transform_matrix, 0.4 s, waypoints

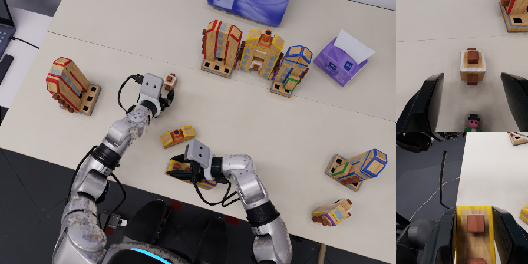R 232 92 112, -33 87 -36, 93 24 -27, 31. L 432 230 57, 86 8 -51, 9 -100 -1, 55. Camera 137 -22 857, 26 12 -96, 43 -90 0
right matrix: 0.147 0.934 -0.326 0.232 0.426 0.238 0.873 0.092 0.893 -0.267 -0.362 0.112; gripper: 0.031
left matrix: 0.506 0.089 0.858 0.432 0.039 -0.996 0.080 0.230 0.862 -0.007 -0.507 0.057; gripper: 0.055

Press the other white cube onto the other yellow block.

right matrix: 0.339 0.885 -0.318 0.245 0.227 0.251 0.941 0.064 0.913 -0.391 -0.116 0.156; gripper: 0.000
left matrix: 0.500 0.081 0.862 0.433 0.031 -0.997 0.075 0.228 0.866 -0.011 -0.501 0.059; gripper: 0.056
